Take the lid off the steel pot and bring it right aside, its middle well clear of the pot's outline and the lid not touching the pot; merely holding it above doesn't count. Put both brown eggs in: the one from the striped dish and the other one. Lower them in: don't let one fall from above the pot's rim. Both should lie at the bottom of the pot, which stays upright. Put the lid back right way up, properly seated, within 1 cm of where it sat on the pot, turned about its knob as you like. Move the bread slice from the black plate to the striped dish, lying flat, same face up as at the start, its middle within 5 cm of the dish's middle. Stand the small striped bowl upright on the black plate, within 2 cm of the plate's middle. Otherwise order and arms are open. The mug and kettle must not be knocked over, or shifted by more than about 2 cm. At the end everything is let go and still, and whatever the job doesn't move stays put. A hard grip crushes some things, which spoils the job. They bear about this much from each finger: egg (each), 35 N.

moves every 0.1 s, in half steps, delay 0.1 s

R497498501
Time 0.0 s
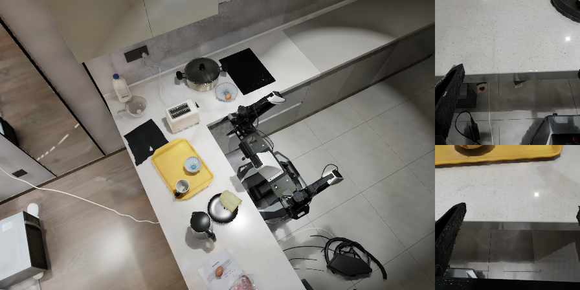C561 R513935518417535457455502589101 L589939370419541459455501589101

R493492501501504498500
R486484502504508497500
R475476505506516496500
R466470505507520495500
R453464510508524493500
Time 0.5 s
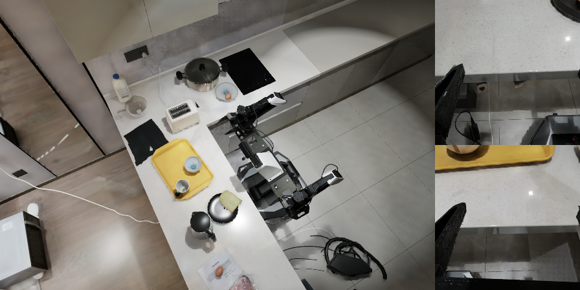C561 R510931518415536463460500592101 L589939370419541459455501589101

R442462513509528491500
R429462516510532489500
R417464527510538489500
R403468541509542487500
R396474551507540486500
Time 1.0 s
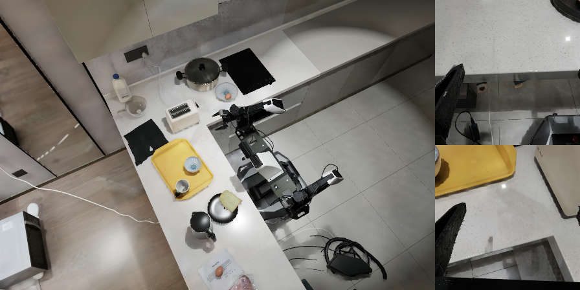C561 R495920522410542488485495599101 L589939370419541459455501589101

R387480573506544487500
R385484603505552489500
R389492623502550487500
R398496645499550488500
R411500672498552490500
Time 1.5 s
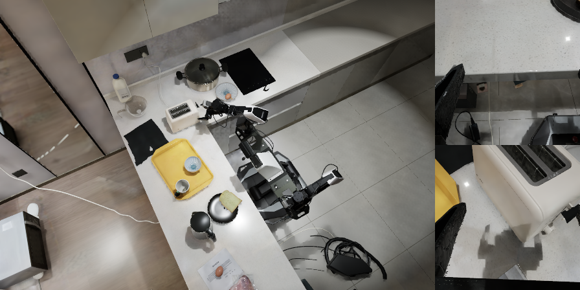C561 R470912542414546522520490597101 L589939370419541459455501589101

R431504691496552494500
R456508708496550496500
R482510717495548497500
R509512722494548499500
R532512716493546501500
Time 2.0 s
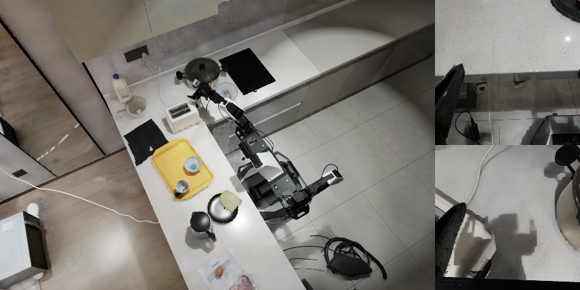C561 R458909587429547553556491582101 L589939370419541459455501589101

R553514701492542503500
R568514684491538504500
R576514664493534505500
R577514637493528505500
R569514608494522504500
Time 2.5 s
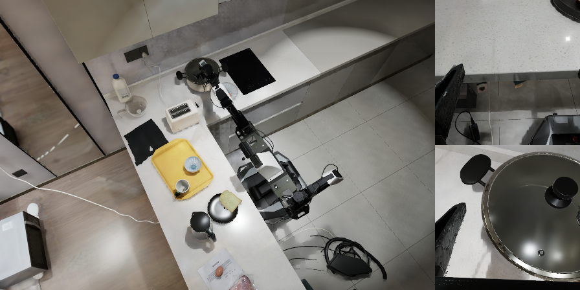C561 R472908629446546570578496562101 L589939370419541459455501589101

R554512579496518504500
R534510548496512503500
R513508522
R501502507
hold
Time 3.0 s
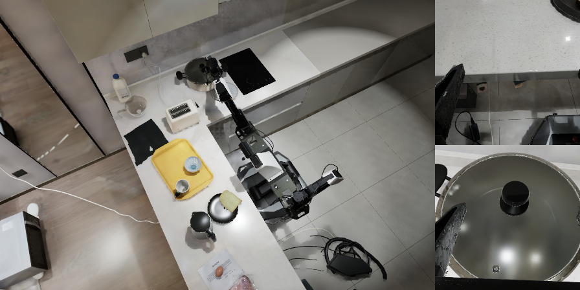C561 R481910642453547575584499554101 L589939370419541459455501589101

hold
hold
R489522517503500504476
R478544534506500505476
R478564540504500502486
R478576545499500502485
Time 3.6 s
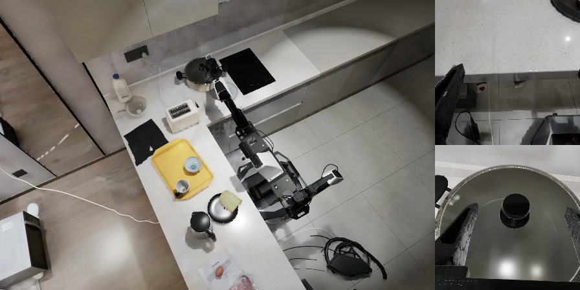C561 R478911646451541577584499554079 L589939370419541459455501589101

R475570550499502502486
R471568553500502500492
R477552537
R485536526
R490524520
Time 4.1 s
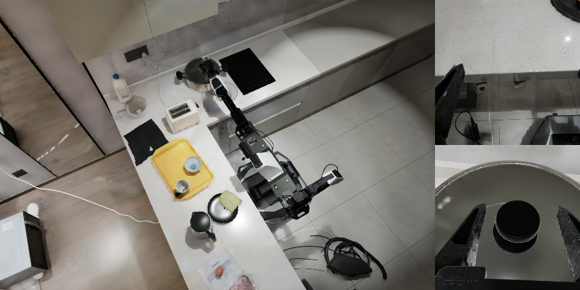C561 R473924656451540577584499554065 L589939370419541459455501589101

R492512512500500500460
R496508504500500500460
R497506501498500499460
R499504502498500499460
R499504502500500500460
